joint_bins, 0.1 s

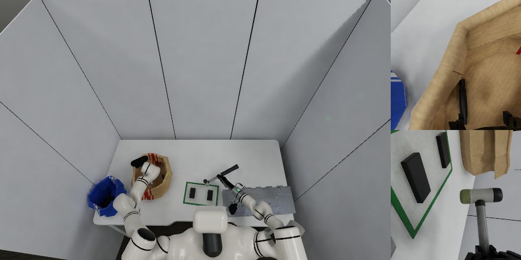R joints 12 112 -131 -51 -1 -24 -70, 423 -75 103, 73 59 -35, 22 29 93, 13. L joints -42 -97 108 52 148 73 -231, 421 366 73, 17 25 -95, 50 -86 -14, 61. Camera -104 41 1459, 54 1 -84, -2 -100 -3

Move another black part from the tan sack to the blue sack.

128 128 128 128 128 128 128 0 126 126 128 117 127 119 133 252
